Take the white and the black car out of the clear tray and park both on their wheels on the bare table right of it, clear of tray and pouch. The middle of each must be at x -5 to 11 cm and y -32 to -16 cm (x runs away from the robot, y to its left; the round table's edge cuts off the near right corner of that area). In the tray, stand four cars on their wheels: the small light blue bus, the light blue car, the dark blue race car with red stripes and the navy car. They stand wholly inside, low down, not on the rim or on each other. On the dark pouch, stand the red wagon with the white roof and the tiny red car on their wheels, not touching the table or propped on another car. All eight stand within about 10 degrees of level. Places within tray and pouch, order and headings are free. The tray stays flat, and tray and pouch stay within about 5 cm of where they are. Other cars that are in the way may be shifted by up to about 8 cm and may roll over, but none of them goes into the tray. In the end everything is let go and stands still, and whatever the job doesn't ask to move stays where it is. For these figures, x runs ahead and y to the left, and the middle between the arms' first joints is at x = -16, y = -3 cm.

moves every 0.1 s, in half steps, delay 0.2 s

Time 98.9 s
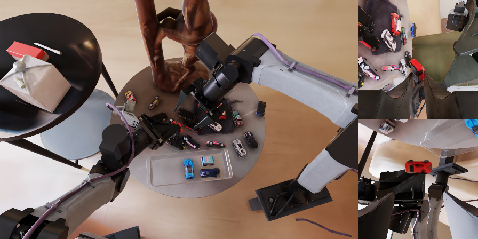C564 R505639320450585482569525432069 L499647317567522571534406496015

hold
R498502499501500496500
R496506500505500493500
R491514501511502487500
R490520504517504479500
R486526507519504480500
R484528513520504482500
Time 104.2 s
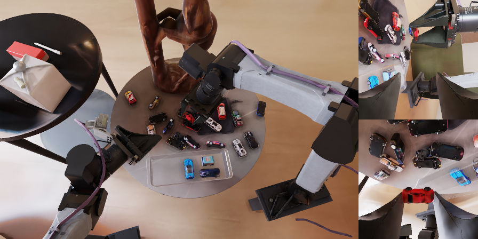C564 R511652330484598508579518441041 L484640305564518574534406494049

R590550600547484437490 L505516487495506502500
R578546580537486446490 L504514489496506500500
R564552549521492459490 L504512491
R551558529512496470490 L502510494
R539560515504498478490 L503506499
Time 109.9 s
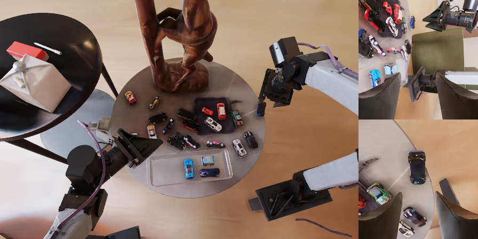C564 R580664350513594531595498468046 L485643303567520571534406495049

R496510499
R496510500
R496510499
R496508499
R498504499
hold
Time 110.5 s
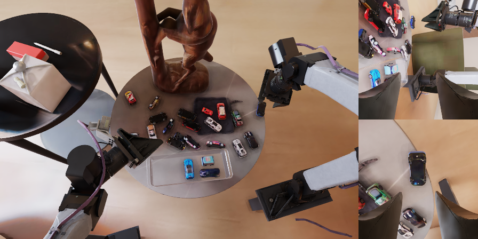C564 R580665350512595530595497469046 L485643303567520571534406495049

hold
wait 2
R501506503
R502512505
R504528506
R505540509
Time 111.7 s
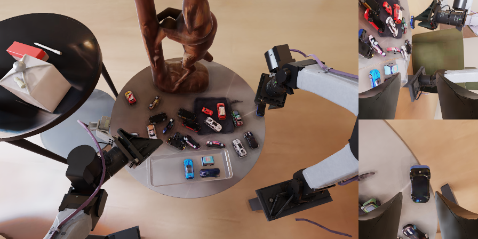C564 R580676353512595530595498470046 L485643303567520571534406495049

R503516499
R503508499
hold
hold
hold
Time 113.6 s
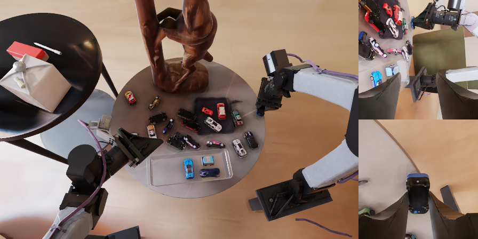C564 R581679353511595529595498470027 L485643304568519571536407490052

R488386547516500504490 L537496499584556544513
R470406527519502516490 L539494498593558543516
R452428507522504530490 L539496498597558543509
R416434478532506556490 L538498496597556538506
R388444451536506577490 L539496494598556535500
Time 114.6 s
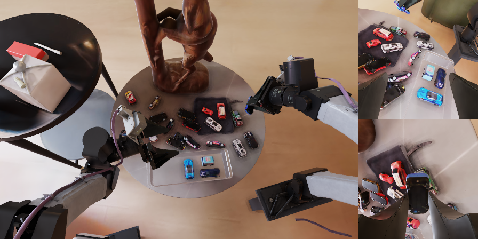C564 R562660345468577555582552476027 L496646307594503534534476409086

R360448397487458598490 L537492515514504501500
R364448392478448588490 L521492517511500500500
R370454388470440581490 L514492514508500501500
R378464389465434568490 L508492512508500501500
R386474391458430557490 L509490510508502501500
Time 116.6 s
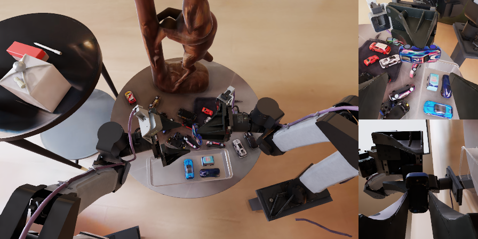C564 R514646314400505504505599490027 L504645308596501528528488405086

L508500501
L514500501
L530500505
L539500511
L541500516
L536500518
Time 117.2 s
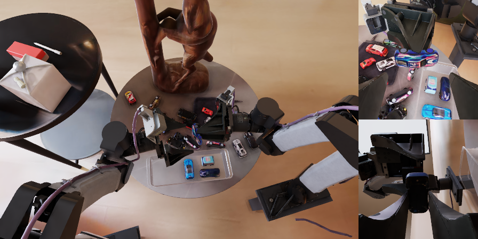C564 R513646314400505504505599490027 L508645308596501526526487404086

L526500517499494502500
L516500513499494502500
L506502511
L502504507
L498506506
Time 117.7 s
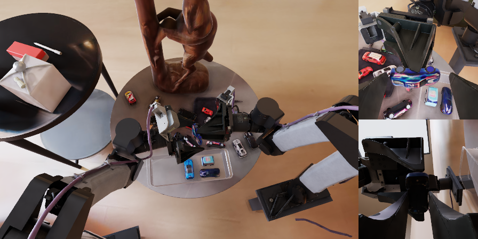C564 R513646314400505504505599490027 L515644310596501527527488404086

L499506504
L499506502
L499506502
L499504502
hold
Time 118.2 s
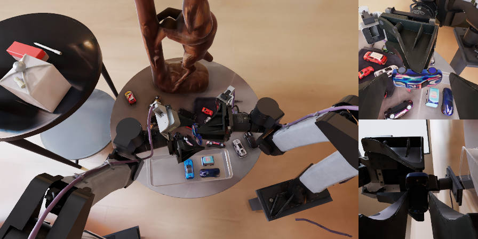C564 R513646314400505504505599490027 L515645311596502528528487405086

L500502500502500501460
L500502500502500501460
L500502500502500501460
L500502500500500500460
L500502500500500500460
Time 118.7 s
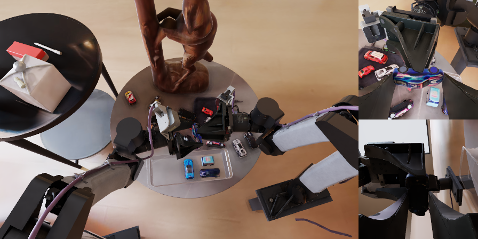C564 R513646314400505504505599490027 L515645311596502528528487405063

L500502500500500500460
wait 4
R500500500500500500531
R500500500500500500531
R500500500500500500525
L501494498
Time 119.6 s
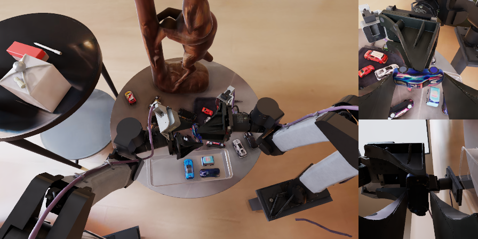C564 R513646314400505504505599490044 L515646311596502528528487405063

L501494498
L500494500
L498494499
L498494499
L498494499
L498494499
L498494499
L498496499
L498496499
L498496499
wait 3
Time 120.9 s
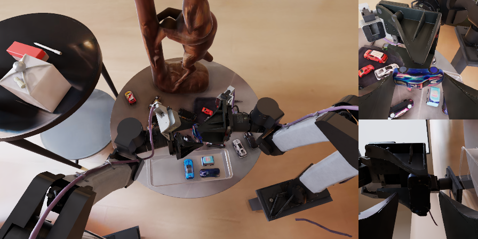C564 R513646314400505504505599490057 L515646311596502528528487405063

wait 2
R509500499 L498502499
R520498499 L496502500
R544498498 L489502500
R566498496 L484502498
R587500493 L478502496490498503490
R592506491 L473506492481496503490
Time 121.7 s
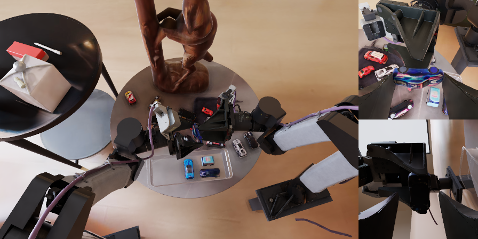C564 R516645315400504504504600491057 L515645311596502529529488405063

R576508487499494497500 L471512482460488508490
R559510480499490497500 L471516476444482512490
R537510476499490497500 L469514475435472517490
R524510477498492499500 L470508484434466519490
R515508478 L473500492436462526490
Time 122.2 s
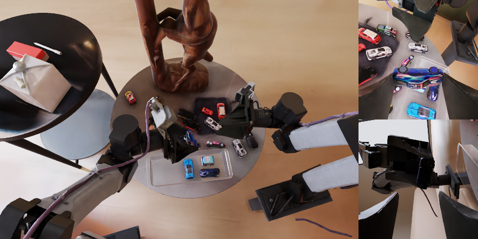C564 R530644318400504506504600491057 L509647306593517532536466413063

R514510482 L475494499436460531490
R512512485 L476496495440458538490
R511512487 L474502494439456545490
R508508490 L471510491443456553490
R504502495 L470518495445456558490
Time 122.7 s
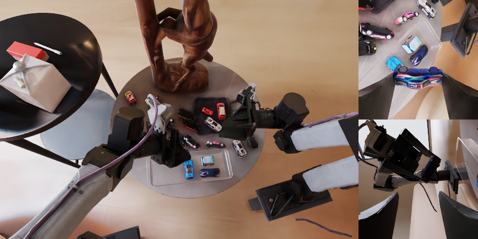C564 R531644316400504503504600491057 L502651297575558531565440454063

L468534494446458567490
L467542491448460572490
L467542491457464576490
L467542491463468578490
L471546497474476565490
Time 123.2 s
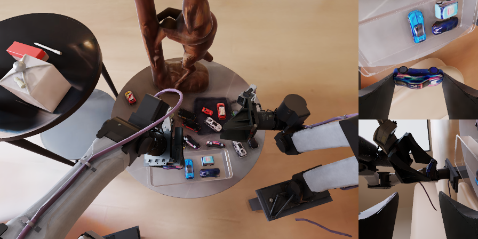C564 R532645315400504503504599490057 L495654289535593510594465495063

L477552504484482552490
L483556506493488534490
L490556504496492520490
L492548499497496514490
L490548492493498512490
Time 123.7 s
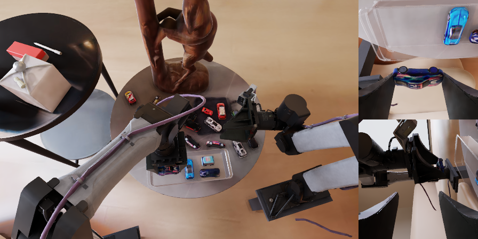C564 R532645315400504503504599490057 L492661288503600497600498509063

L491540490491500512490
L493532491492500510490
L493526491493502508490
L494524489493502508490
L492524488493502508490
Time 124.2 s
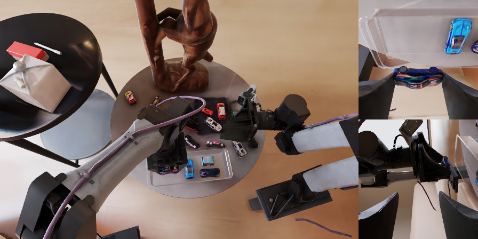C564 R532645315400504503504599491057 L492664289501600498599499511063

L494524489493502508490
L495520491493502506490
L498512495
L499504497
L498502499
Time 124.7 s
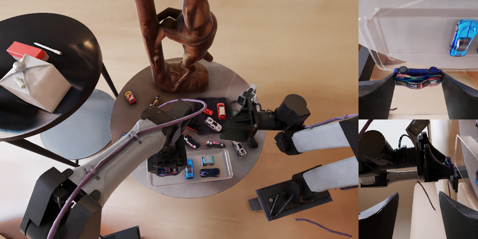C564 R532645315400504503504599491057 L491667287498600495599502510063

hold
L500510500502500501490
L500518500
L500536496
L500550496501500503490
L498554495
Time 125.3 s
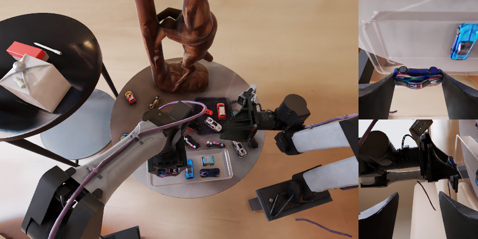C564 R532645315400504503504599490057 L491670287498600496599502510063

L496550494
L497534497
L499522497
L500510500
hold
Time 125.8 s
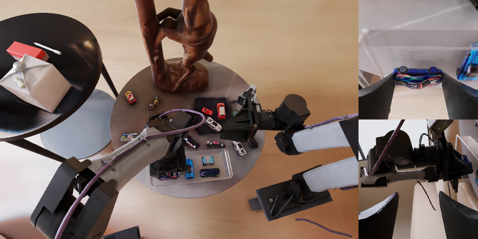C564 R532645315400504503504599490057 L491680287497600497600504509063

hold
hold
L500500500500498500514
L500500500500498500514
L500500500500498500512
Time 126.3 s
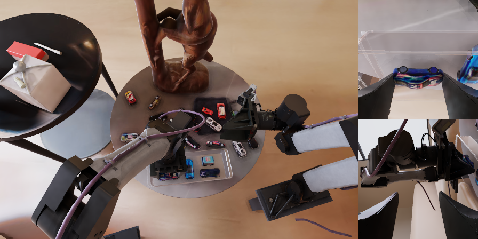C564 R532645315400504503504599490057 L491680287497600497599504509064

hold
hold
hold
hold
hold
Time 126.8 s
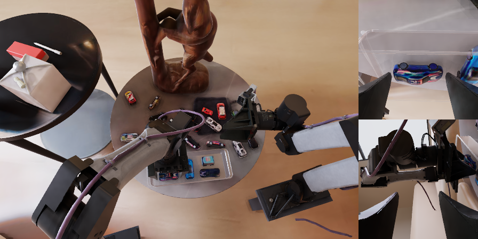C564 R532645315400504503504599490057 L491681287497600497599504510076

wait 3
L506490507503500497500
L509478514506500496500
L513448520509500493500
L519416527512500492500
L521396530512500492500
L519392529509500493500
L497402518506500496500
L477412508503500497500
L445404498506500496509
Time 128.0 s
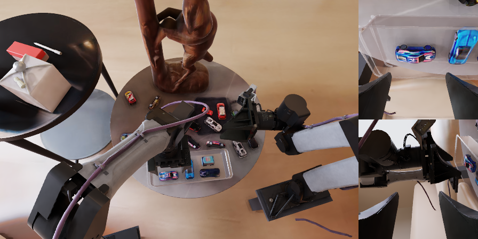C564 R532645315400504503504599490057 L492669288496600496599504510076

L419390498509502493509
L424396502512502492508
L442416505514506493500
L471448508511508494500
L484466507509506495500
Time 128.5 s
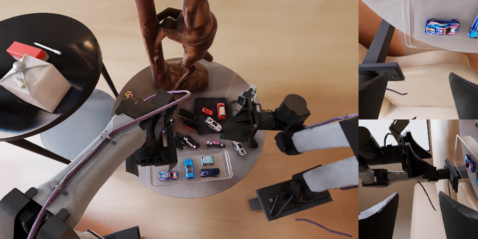C564 R532645315400504503504599490057 L479652285495600494599505512086

L493472508509504495500
L494472509509502495500
L494472509509502495500
L494472509509502495500
L497476507506502496500
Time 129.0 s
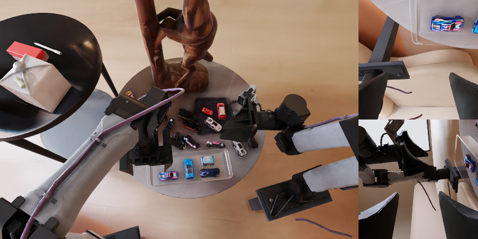C564 R532645315400504503504599490057 L478651285496600494599505510086

L499486504
L499496502
hold
hold
hold
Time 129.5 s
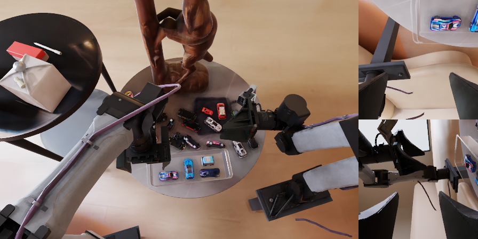C564 R532645315400504503504599490057 L477648286497600497600503509086

hold
hold
hold
hold
hold
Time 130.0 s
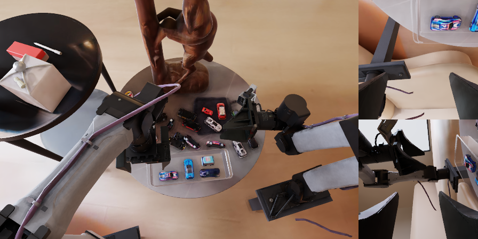C564 R532645315400504503504599490057 L477648286497600497600503509086

hold
hold
hold
hold
hold
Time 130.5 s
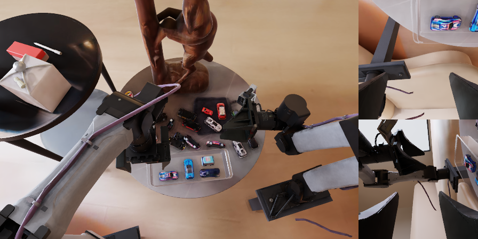C564 R532645315400504503504599490057 L477648286497600497600503509086

hold
hold
hold
hold
hold
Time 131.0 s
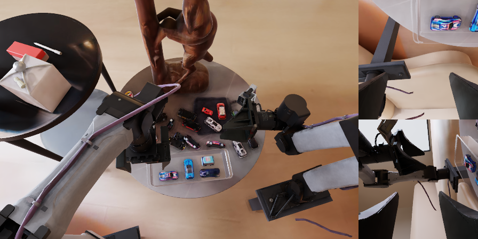C564 R532645315400504503504599490057 L477648286497600497600503509086

done
